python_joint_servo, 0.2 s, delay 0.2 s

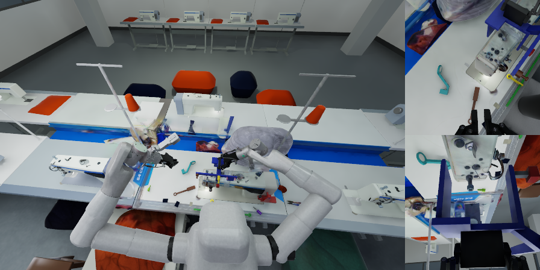R joints 125 45 -109 -95 -95 -38 -50, 413 -31 398, 5 71 -71, -99 12 5, 56. L joints -165 63 129 -98 -66 68 -71, 373 219 487, 33 -49 -81, -83 -55 0, 9. Camera -42 72 1210, 64 0 -77, -1 -100 -1
right.servo_j([2.183, 0.779, -1.902, -1.658, -1.664, -0.665, -0.873])
right.gripper.move(0.056)
left.servo_j([-2.886, 1.098, 2.259, -1.708, -1.151, 1.184, -1.240])
left.gripper.move(0.009)

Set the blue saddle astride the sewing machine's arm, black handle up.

right.servo_j([2.167, 0.784, -1.909, -1.667, -1.680, -0.638, -0.855])
right.gripper.move(0.042)
left.gripper.move(0.008)
